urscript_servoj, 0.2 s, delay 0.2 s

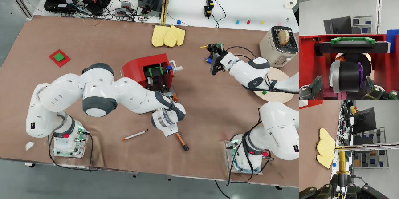R joints -83 78 94 -157 -158 136 0, 494 -270 299, 84 47 -27, 26 10 96, 18. L joints -81 47 -5 -104 78 84 -152, 322 34 112, 94 34 -8, 34 -94 0, 79. Camera -283 28 1110, 44 3 -90, 9 -100 1
servoj([-1.4553, 1.3658, 1.6486, -2.7426, -2.7534, 2.3656, -0.0049]) # right
rq_move(201) # right
servoj([-1.4204, 0.8203, -0.0805, -1.8150, 1.3623, 1.4671, -2.6487]) # left
rq_move(17) # left

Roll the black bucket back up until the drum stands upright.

rq_move(255) # right
servoj([-1.4263, 0.8124, -0.0662, -1.8312, 1.3770, 1.4968, -2.6567]) # left
